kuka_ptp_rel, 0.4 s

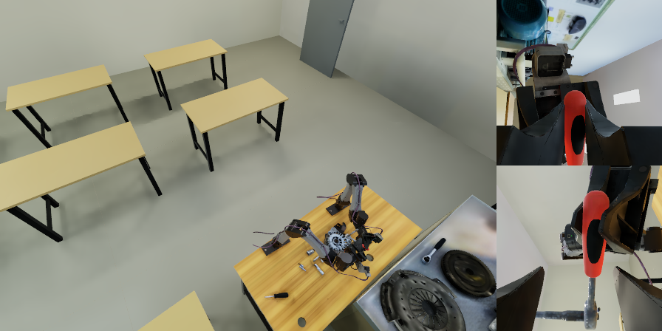R joints 24 105 74 35 -70 104, 321 21 320, -7 100 3, -16 2 -99, 71. L joints -34 85 40 55 -7 -106, 369 45 300, 88 -45 17, -1 33 94, 17. Camera 456 -805 1641, -56 33 -76, 50 86 0

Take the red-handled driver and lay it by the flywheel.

R: PTP_REL {A1 -7.00, A2 -3.54, A3 -2.62, A4 -5.32, A5 -4.27, A6 -7.40}
R: GRIP(71.7)
L: PTP_REL {A1 0.19, A2 -0.19, A3 -0.01, A4 -0.36, A5 0.02, A6 0.07}
L: GRIP(0.0)
